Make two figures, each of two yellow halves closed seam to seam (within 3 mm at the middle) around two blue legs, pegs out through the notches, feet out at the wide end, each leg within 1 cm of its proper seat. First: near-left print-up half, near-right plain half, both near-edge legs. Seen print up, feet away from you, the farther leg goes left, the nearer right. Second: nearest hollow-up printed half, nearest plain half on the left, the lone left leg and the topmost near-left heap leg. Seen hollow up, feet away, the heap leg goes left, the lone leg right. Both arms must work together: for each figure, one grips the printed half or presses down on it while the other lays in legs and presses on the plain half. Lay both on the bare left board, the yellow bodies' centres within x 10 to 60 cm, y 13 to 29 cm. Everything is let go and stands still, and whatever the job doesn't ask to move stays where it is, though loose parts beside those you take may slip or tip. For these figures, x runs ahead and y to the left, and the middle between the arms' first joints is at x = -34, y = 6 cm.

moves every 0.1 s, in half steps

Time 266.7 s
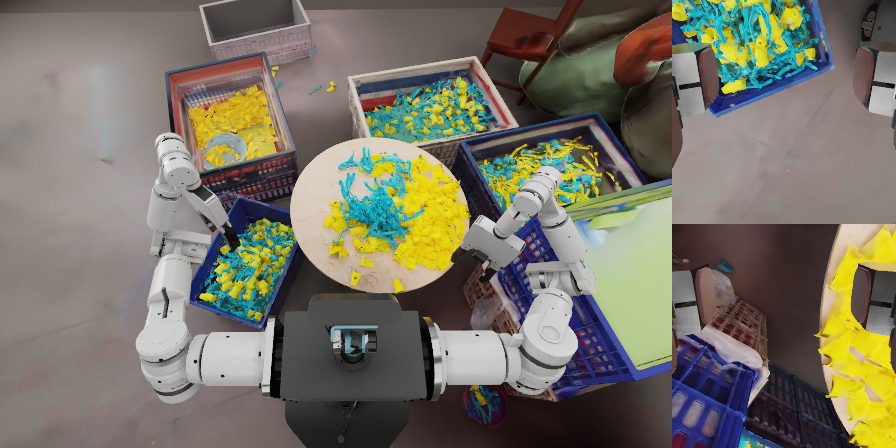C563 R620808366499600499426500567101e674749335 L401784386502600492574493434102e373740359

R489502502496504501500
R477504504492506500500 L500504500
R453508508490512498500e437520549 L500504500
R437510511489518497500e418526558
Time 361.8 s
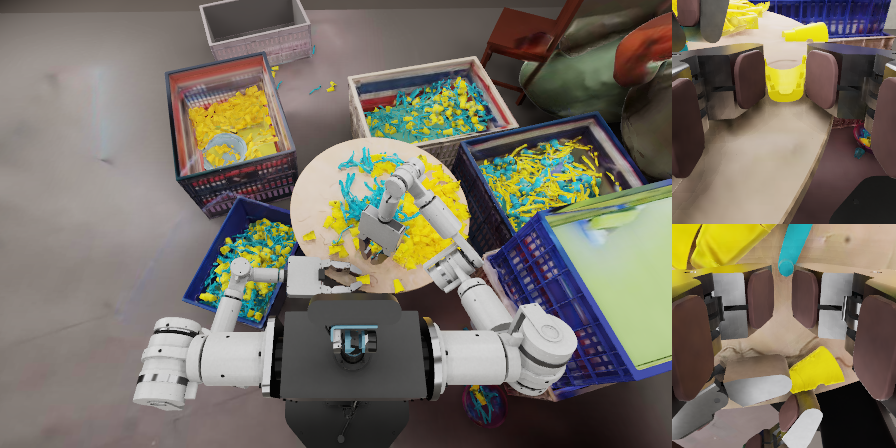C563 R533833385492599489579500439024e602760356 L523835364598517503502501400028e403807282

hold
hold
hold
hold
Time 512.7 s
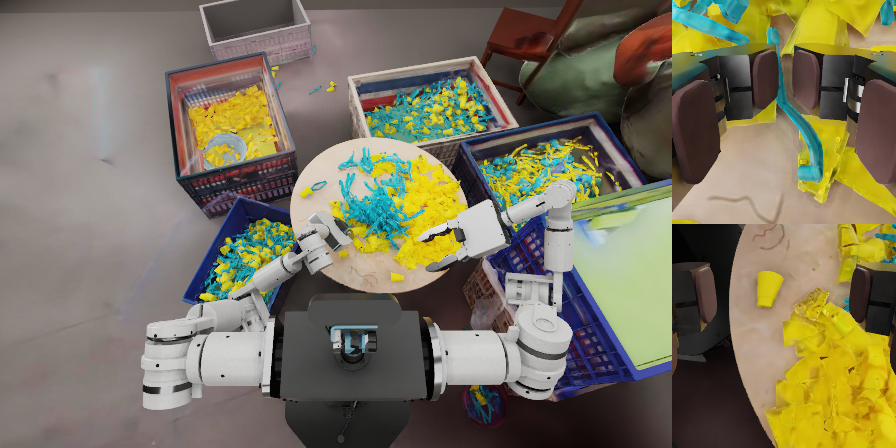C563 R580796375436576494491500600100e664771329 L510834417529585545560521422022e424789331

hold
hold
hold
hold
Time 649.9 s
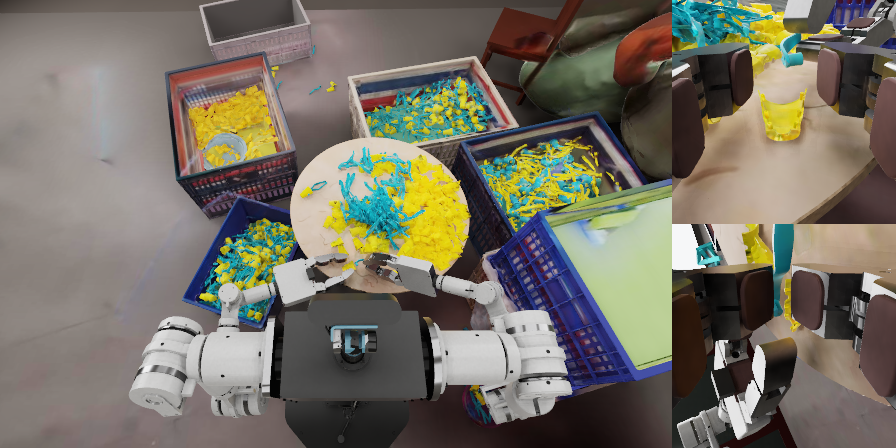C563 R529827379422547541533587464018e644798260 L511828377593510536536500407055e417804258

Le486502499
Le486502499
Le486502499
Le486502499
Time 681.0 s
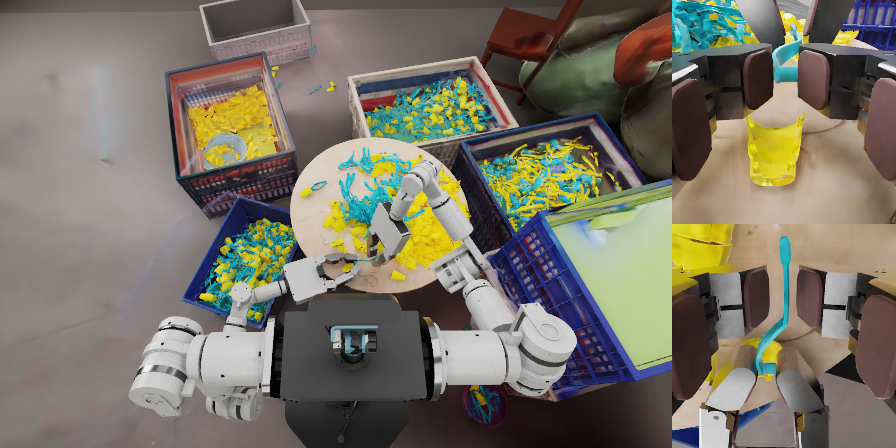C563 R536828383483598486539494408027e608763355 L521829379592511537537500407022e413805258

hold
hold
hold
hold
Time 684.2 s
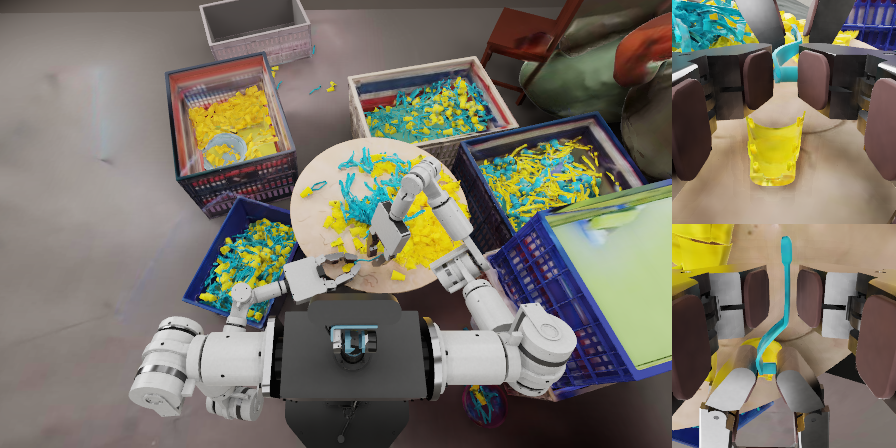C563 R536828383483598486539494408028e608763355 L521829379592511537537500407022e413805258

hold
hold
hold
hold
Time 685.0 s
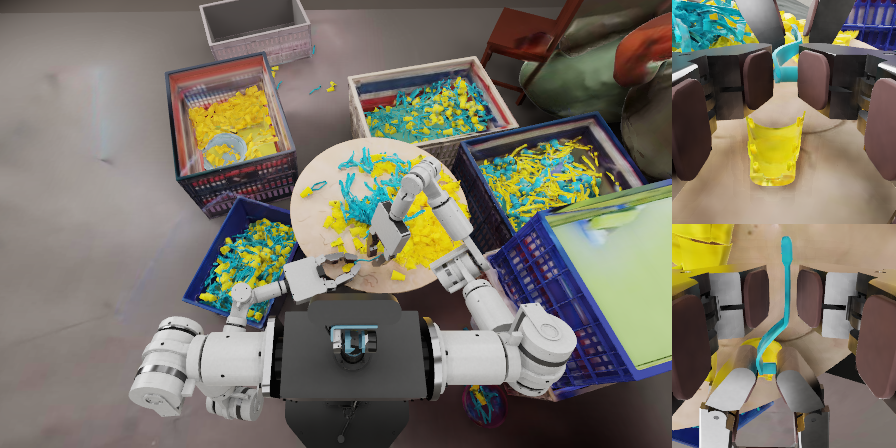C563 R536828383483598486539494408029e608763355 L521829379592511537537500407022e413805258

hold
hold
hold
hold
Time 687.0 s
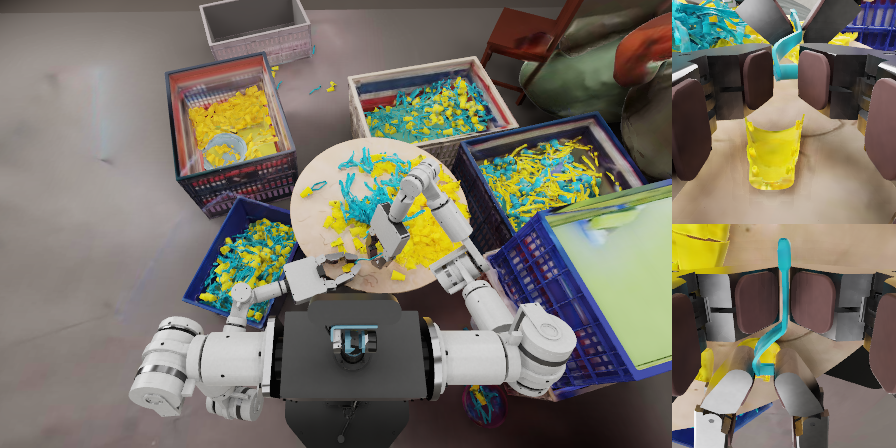C563 R535829382483598487540495408011e608764354 L521828379592511537537500407022e413805258

hold
hold
hold
R500500500500500500505
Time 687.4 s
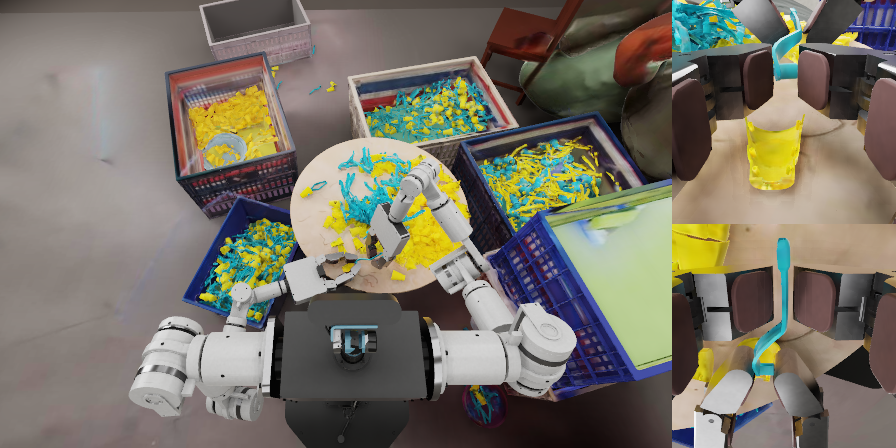C563 R535829382483598487540495408013e608764354 L521828379592511537537500407022e413805258

hold
hold
hold
hold
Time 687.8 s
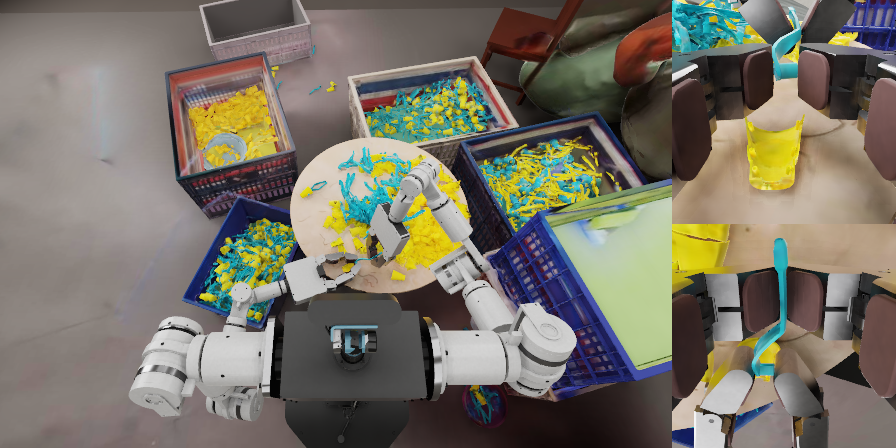C563 R535829382483598487540495408012e608764354 L521828379592511537537500407022e413805258

hold
hold
R501500501500500500509
R500500500500500500509
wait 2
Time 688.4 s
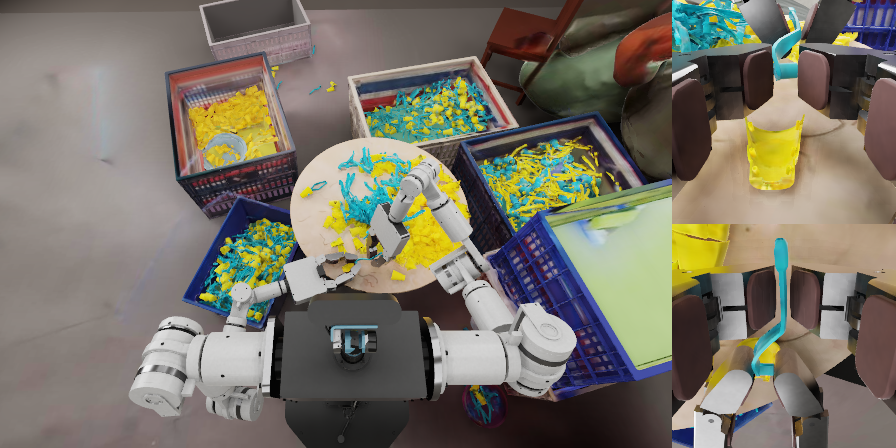C563 R535829382483598487540495409020e607764354 L521828379592511537537500407022e413805258

R501496501502500496500
R501494501505500490500
R499490501505500488500
R499488501506498486500
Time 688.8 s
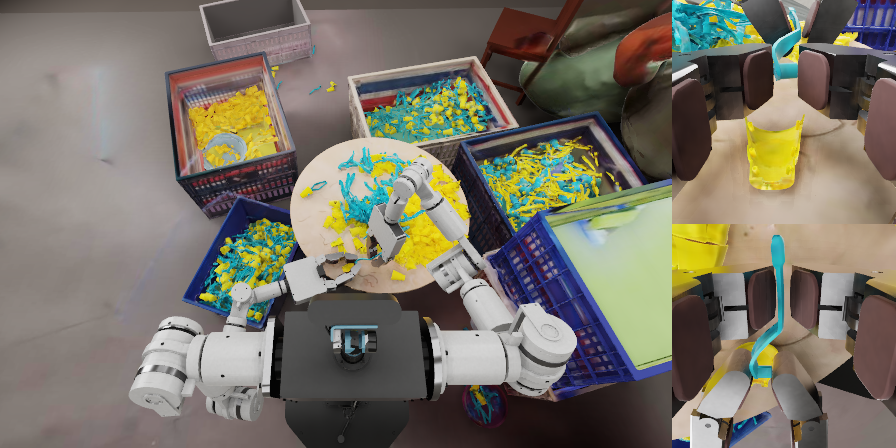C563 R536828382490599489540494408021e604762355 L521828379592511537537500407022e413805258

R499488501506498486500
R497488500506498489500
R497492500503500492500
R499494501503500494500
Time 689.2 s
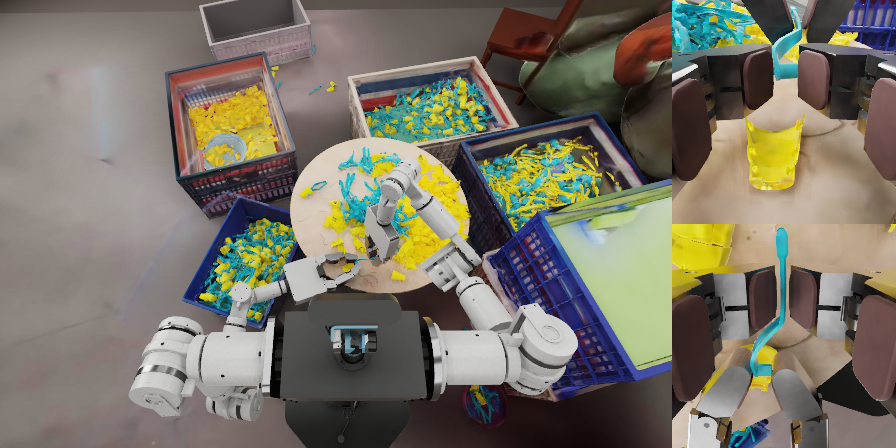C563 R536826382498600493540494408020e599758357 L521828379592511537537500407022e413805258

hold
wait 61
R500498500
R500494500
R500492500
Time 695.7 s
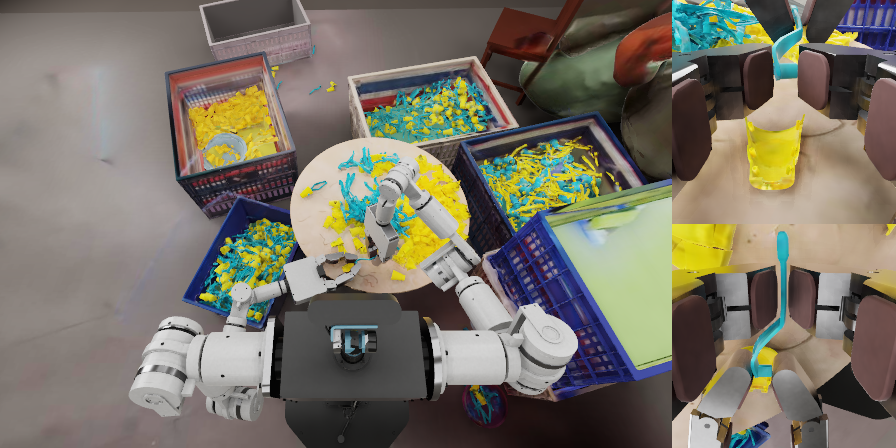C563 R536825382499600493540494408021e598757357 L521828379592511537537500407022e413805258

R500492500
R500494500
hold
R500500500499500501492
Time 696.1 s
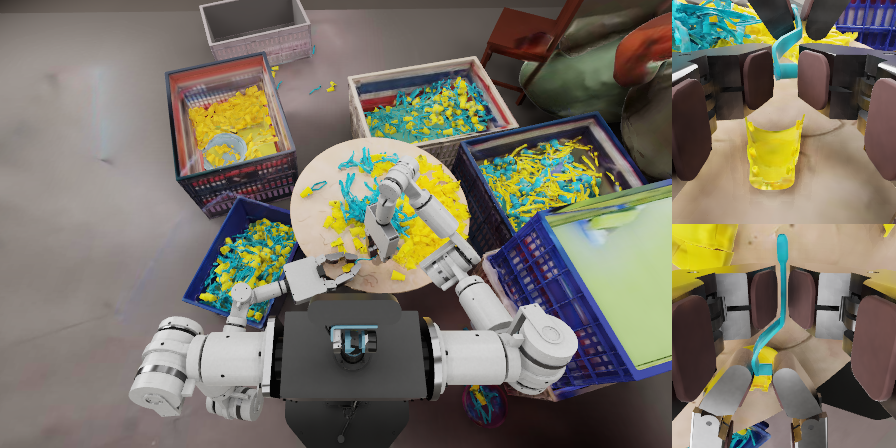C563 R536825382499600493540494408017e598757357 L521828379592511537537500407022e413805258

R500500500499500501492
hold
hold
hold
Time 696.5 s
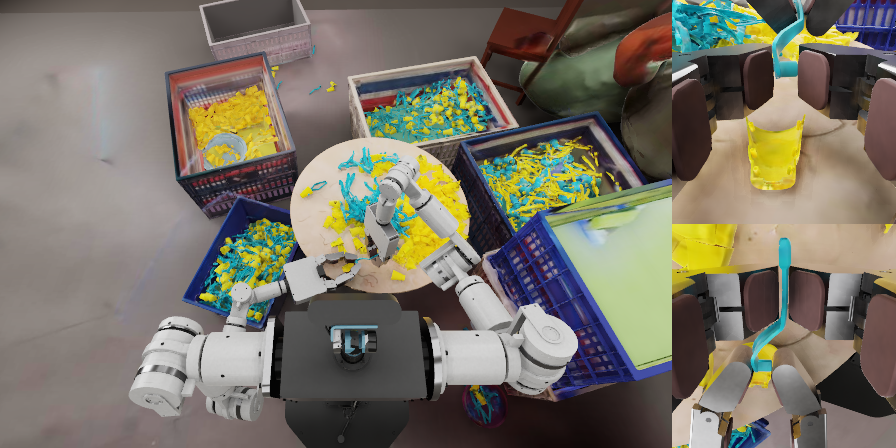C563 R536824382498600493540494408012e598757357 L521828379592511537537500407022e413805258

hold
hold
hold
hold
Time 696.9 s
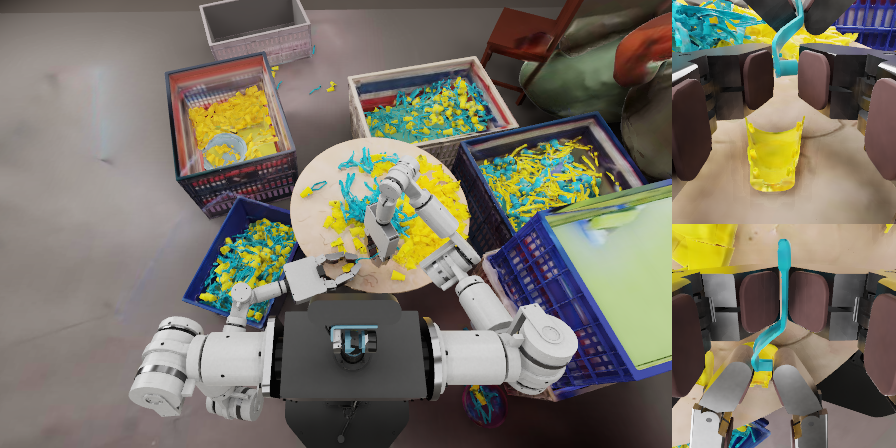C563 R536824382498600493540494408012e598757357 L521828379592511537537500407022e413805258

R500500500500500500505
hold
hold
hold
L500500500501500501516
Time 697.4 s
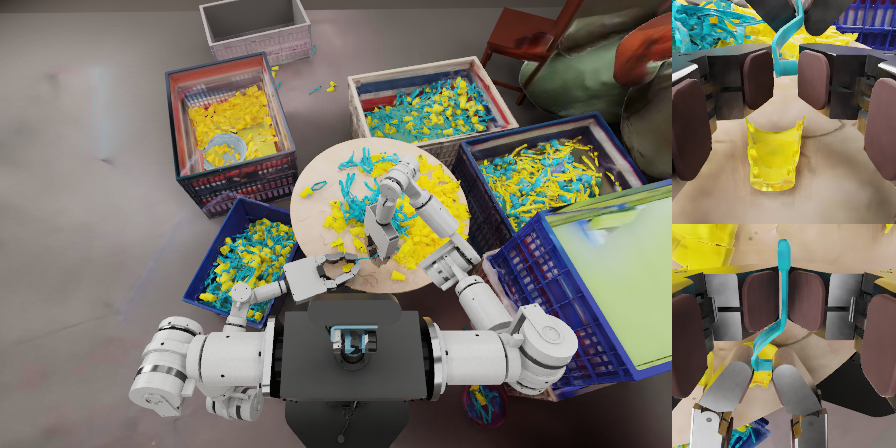C563 R536824382498600493540494408013e598757357 L521828379592511537537500407027e413805258

L500500500501500501516
Le476502500
Le467502500
L499500499500500500511e460502501
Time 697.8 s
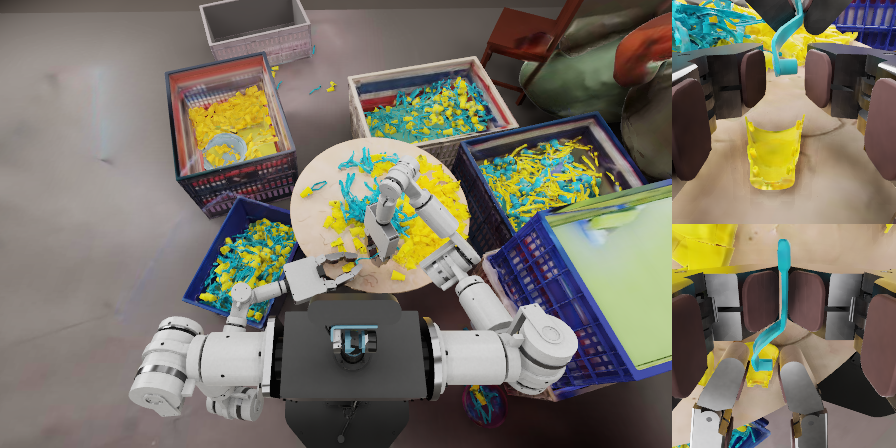C563 R536824382498600493540494408013e598757357 L520828379592511537537500407040e413805258

L494500497500500500514e455502501
L489504491500500500517
L485500495500498500514
L479500495500502500505
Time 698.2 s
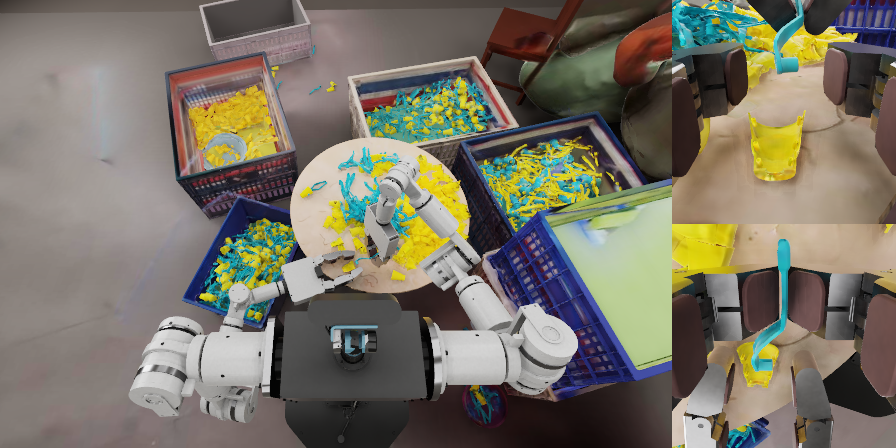C563 R536824382498600493540494408013e598757357 L518828378592510537537500407060e408805258

L476500492e462500505
L472500490500504500500
L472500490
L472500493501502501500
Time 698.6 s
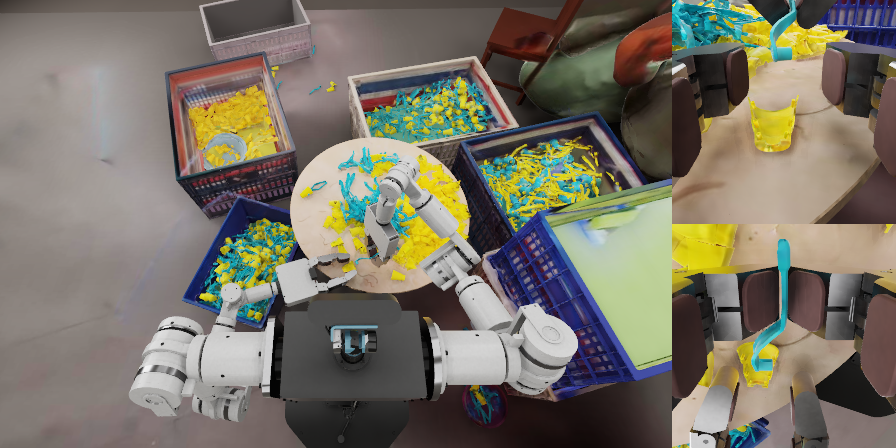C563 R536824382498600493540494408013e598757357 L513828375593510534534500406061e402805258

L474502492
L474506492500502503500
L474506492
L475508490500502503500
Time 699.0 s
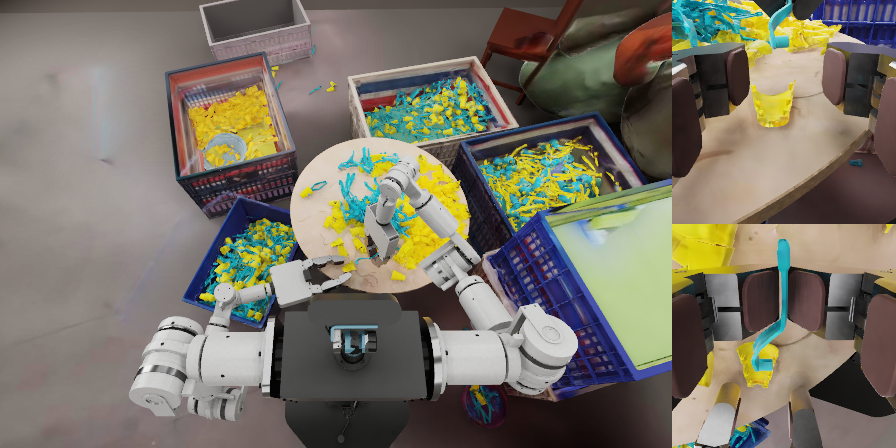C563 R536824382498600493540494408013e598757357 L508829374594511533533501405061e399804258

L475510490
L486506496
L496502501e504500502
Le504502502
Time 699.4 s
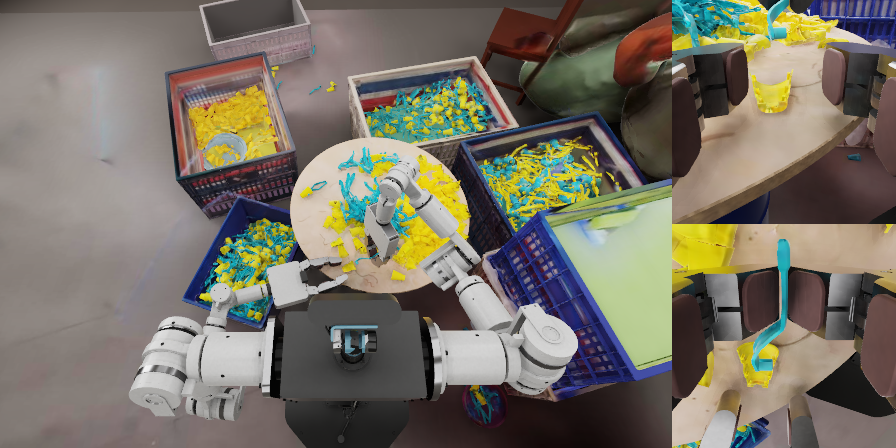C563 R536824382498600493540494408013e598757357 L505830372594512532532502405062e397804258

hold
hold
hold
hold
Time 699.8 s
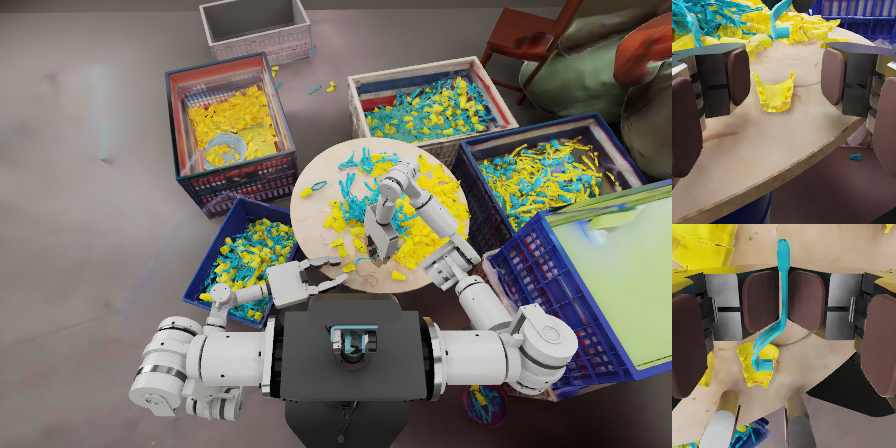C563 R536824382498600493540494408013e598757357 L505830373594512532532502405060e397804257

hold
hold
hold
hold
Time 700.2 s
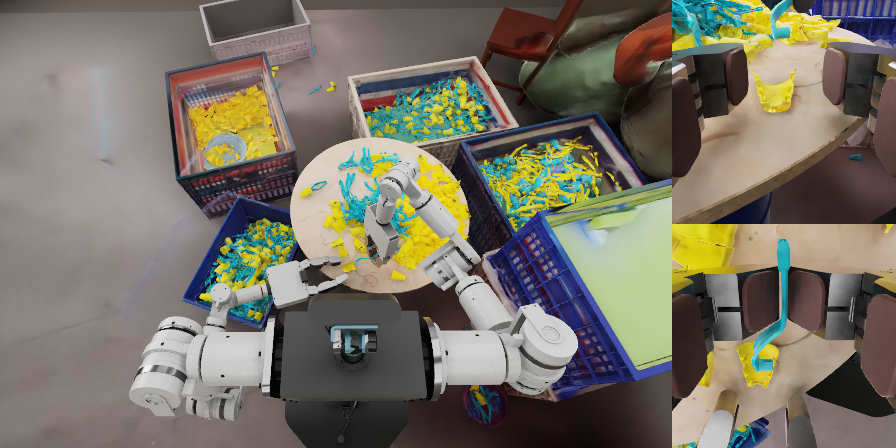C563 R536824382498600493540494408013e598757357 L505830373594512532532502405061e397804258

hold
hold
hold
hold
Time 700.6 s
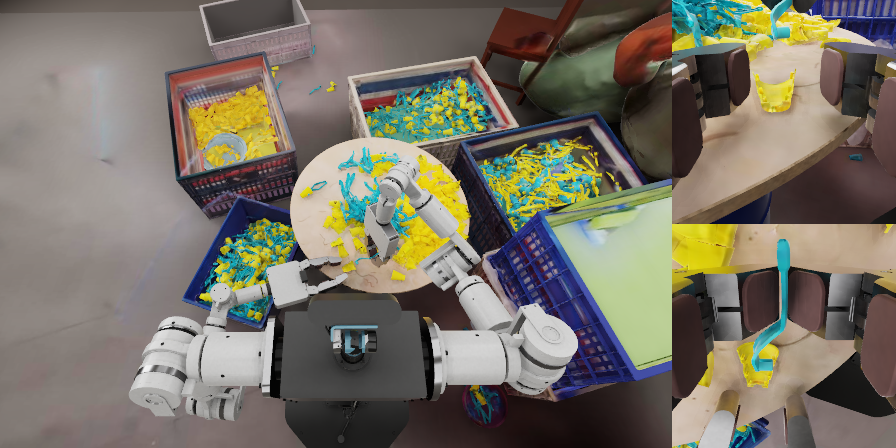C563 R536824382498600493540494408013e598757357 L505830373594512532532502405059e397804258

hold
hold
hold
hold
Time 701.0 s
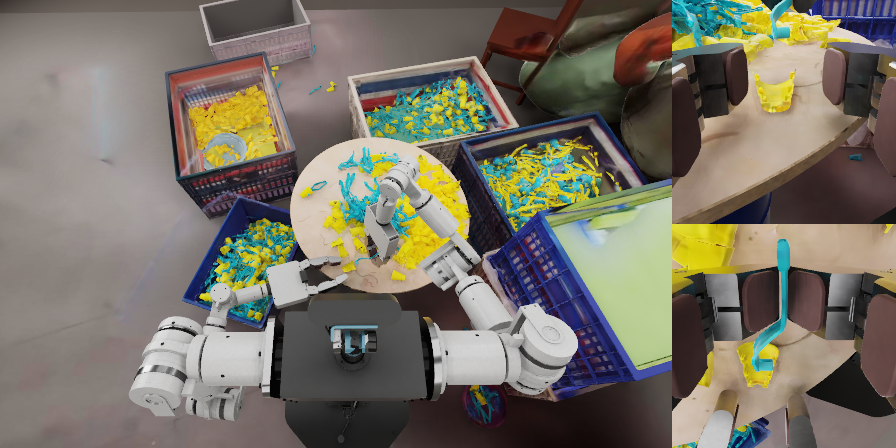C563 R536824382498600493540494408013e598757357 L505830373594512532532502405061e397804258

hold
hold
hold
hold
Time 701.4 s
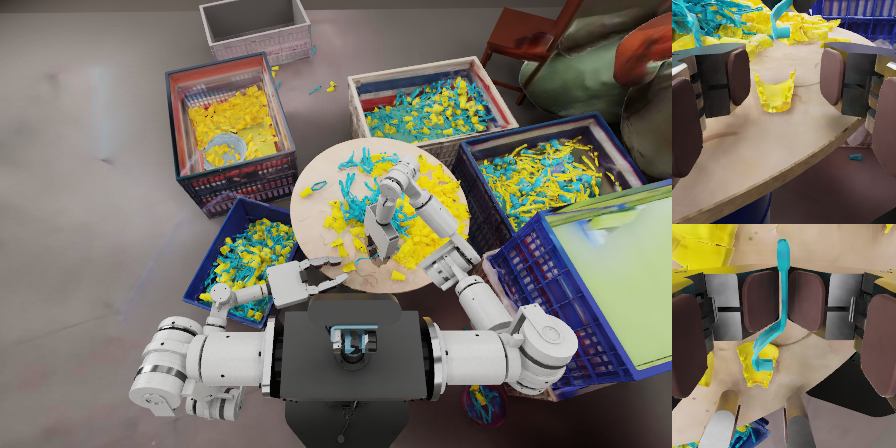C563 R536824382498600493540494408013e598757357 L505830373594512532532502405061e397804258

hold
hold
hold
hold
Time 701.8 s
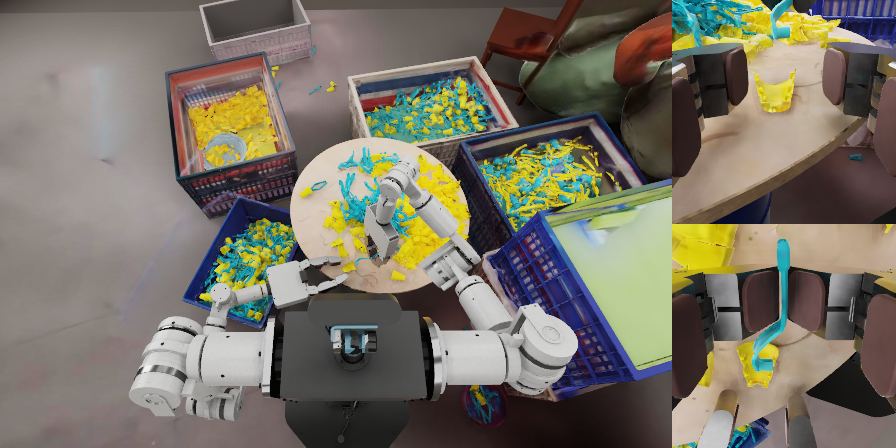C563 R536824382498600493540494408013e598757357 L505830373594512532532502405061e397804258

hold
hold
hold
hold
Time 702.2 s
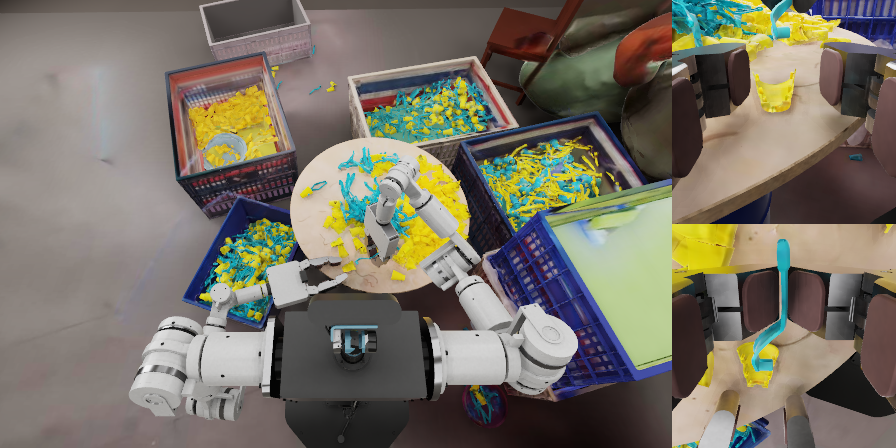C563 R536824382498600493540494408013e598757357 L505830373594512532532502405060e397804258

hold
hold
hold
hold
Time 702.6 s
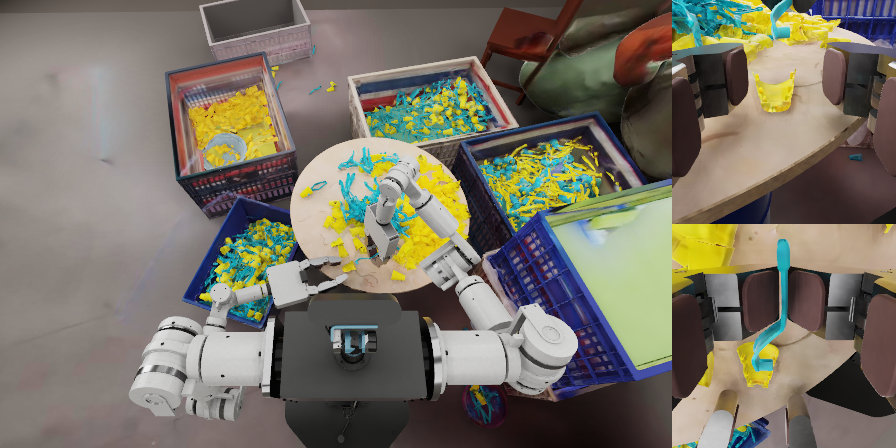C563 R536824382498600493540494408013e598757357 L505830373594512532532502405061e397804258

hold
hold
hold
hold
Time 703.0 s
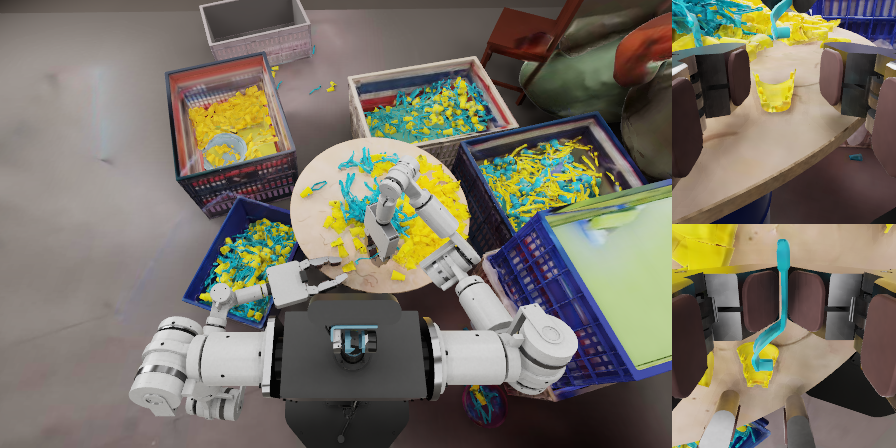C563 R536824382498600493540494408012e598757357 L505830373594512532532502405060e397804258

hold
hold
hold
hold
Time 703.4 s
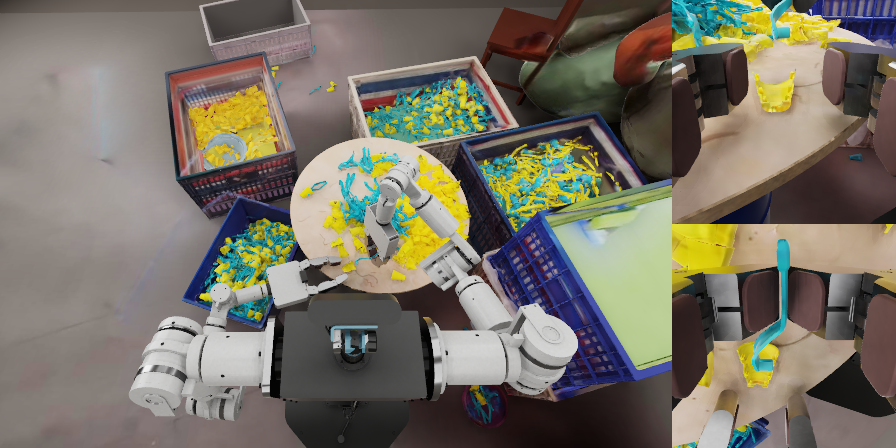C563 R536824382498600493540494408012e598757357 L505830373594512532532502405061e397804257

hold
hold
hold
hold
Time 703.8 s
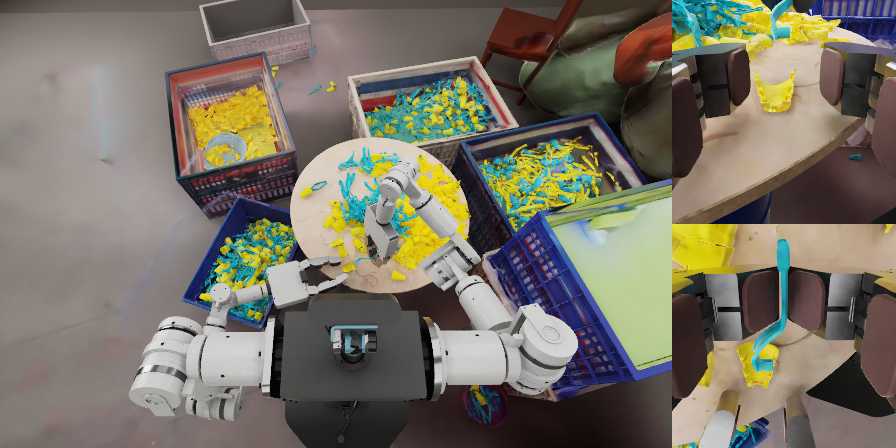C563 R536824382498600493540494408012e598757357 L505830373594512532532502405059e397804257

hold
hold
hold
hold
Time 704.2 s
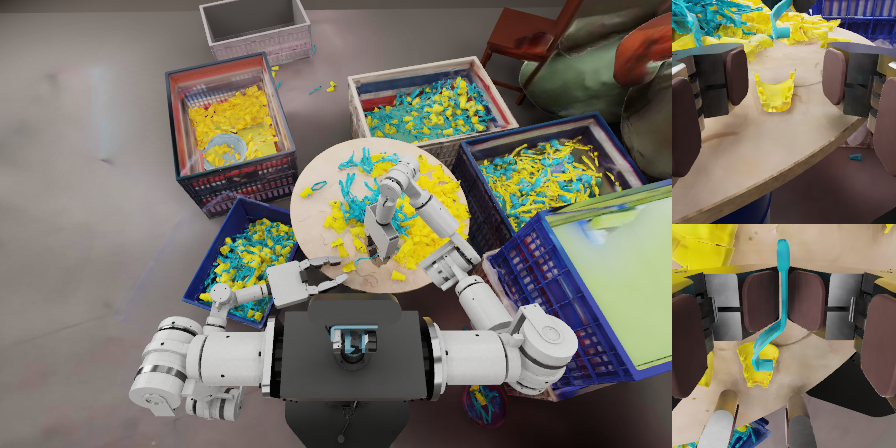C563 R536824382498600493540494408012e598757357 L505830373594512532532502405062e397804257

hold
hold
hold
hold
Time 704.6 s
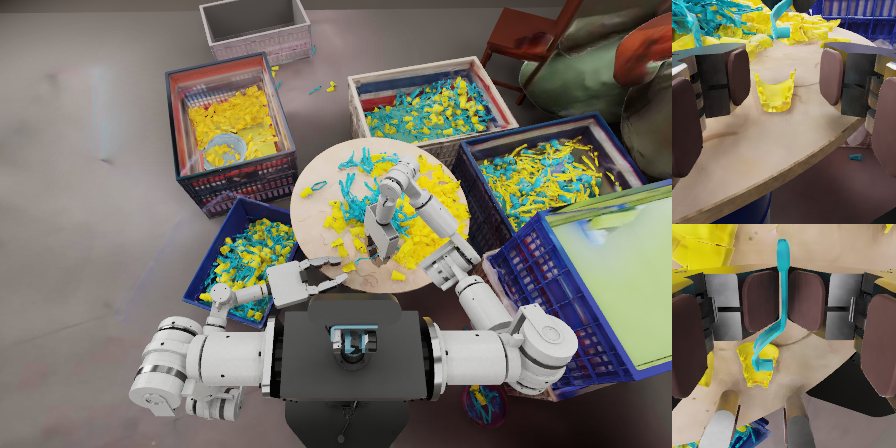C563 R536824382498600493540494408012e598757357 L505830373594512532532502405060e397804257

hold
hold
hold
hold
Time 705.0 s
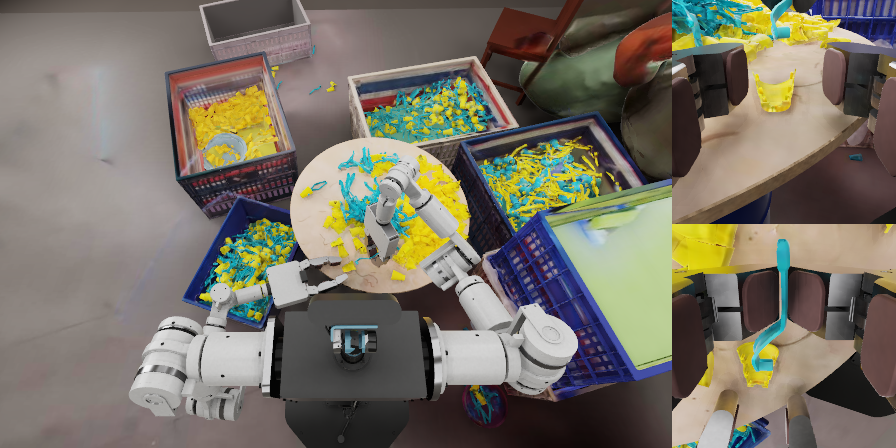C563 R536824382498600493540494408012e598757357 L505830373594512532532502405061e397804257

hold
hold
hold
hold
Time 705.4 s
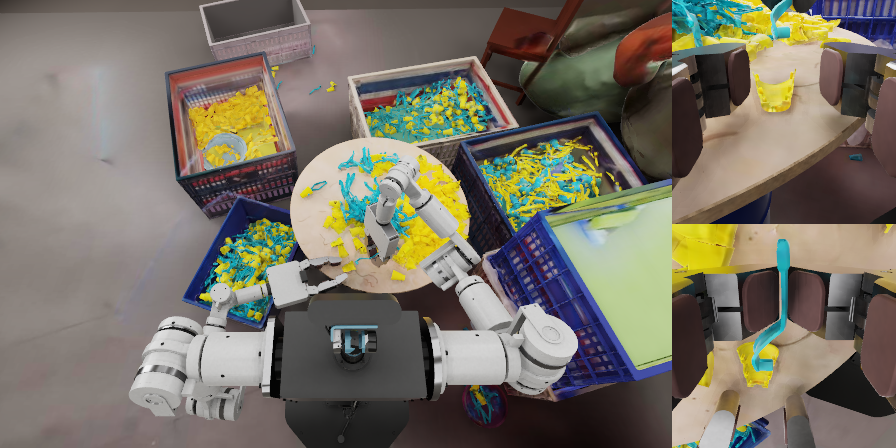C563 R536824382498600493540494408012e598757357 L505830373594512532532502405060e397804257

hold
L495508507497496503485
L491516514495494507485
L501514513495494507511
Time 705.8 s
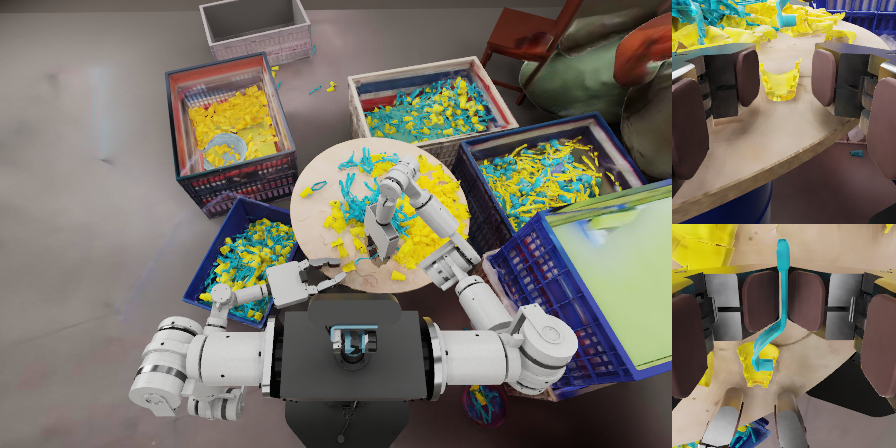C563 R536824382498600493540494408012e598757357 L504832374593514533533501406047e399804257

L511508509498494507500e621502506
L514504506498496504505e649496513
L515494516497494500500e604490519
L511498512e552492513
